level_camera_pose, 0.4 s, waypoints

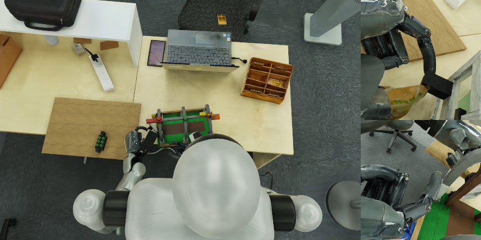R -42 1199 280, -98 -15 12, 1 61 79, 57, tips 24 99 131, 18 161 138, 2 107 74, -19 110 78, -39 109 74. L -156 1267 386, 58 61 54, 67 1 -74, 15, tips 55 -116 111, 56 -139 127, 28 -105 67, 7 -114 72, -12 -119 68. Camera 1323, 0 94 33, 100 0 0
R490800320402485512501561579057t500500500i500500500m500500500r500500500l500500500 L461817347558561554567501426015t500500500i500500500m500500500r500500500l500500500

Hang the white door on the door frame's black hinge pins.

R490800320402485512501561579060t500501500 L461817345551561560576500435000
